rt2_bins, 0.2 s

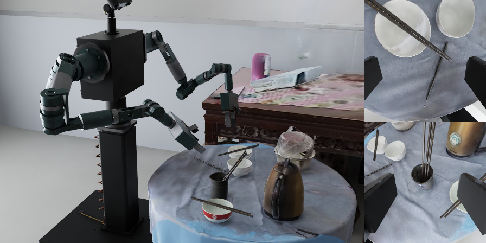R 487 -244 284, 46 57 -68, 64 -75 -19, 61. L 497 264 191, 18 -34 -93, -11 -94 32, 80. Camera 943 -1677 929, -32 88 -34, 94 34 0

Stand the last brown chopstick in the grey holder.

0 128 128 128 128 128 128 63 114 110 93 152 118 110 0
